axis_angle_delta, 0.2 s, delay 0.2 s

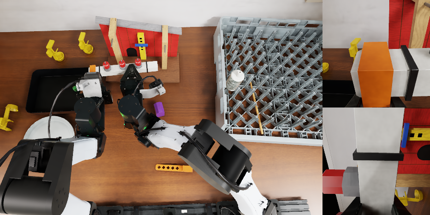R 450 110 171, 100 5 -2, -2 0 -100, 24. L 439 235 141, 98 9 -14, 9 -100 -3, 22. Camera 70 27 792, 36 -1 -93, -4 -100 0

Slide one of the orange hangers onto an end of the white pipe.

right position: 0.1 0.3 0.3; rotation: 0.87 -0.29 0.40 1.7; gripper: 1.2
left position: 0.0 -0.4 -0.3; rotation: 0.00 0.61 -0.80 1.5; gripper: 3.4
